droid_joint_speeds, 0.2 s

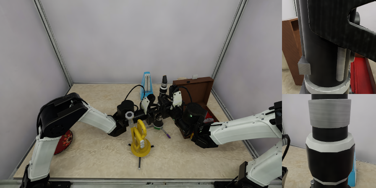R joints 56 87 35 56 29 -2, 308 -96 239, 89 45 6, 45 -89 -1, 30. L joints -54 123 64 59 12 0, 313 -90 159, 40 -92 0, -92 -40 0, 34. Camera -170 7 659, 77 0 -64, 0 -100 0

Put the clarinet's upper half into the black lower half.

[0.00, 0.00, 0.00, 0.00, 0.00, 0.00, 0.79, 0.00, -0.01, 0.00, 0.03, 0.00, 0.00, 0.45]
